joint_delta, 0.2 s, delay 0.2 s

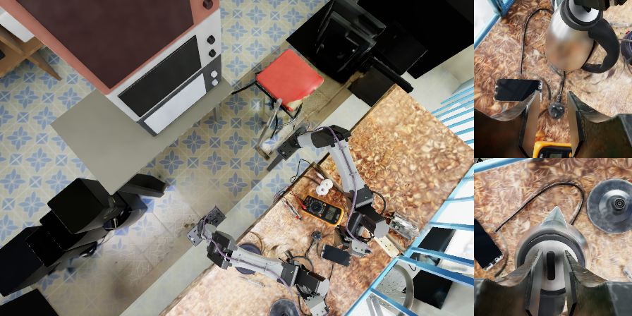R joints 28 108 97 -31 30 28, 480 -149 214, 80 -14 -58, -21 -98 -6, 23. L joints -22 103 95 -24 36 19, 429 56 266, 43 -79 -43, -87 -49 2, 32. Camera 22 -125 1271, -13 13 -98, 68 73 0

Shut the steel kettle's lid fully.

R497516489520488493501 L500500500500500500499
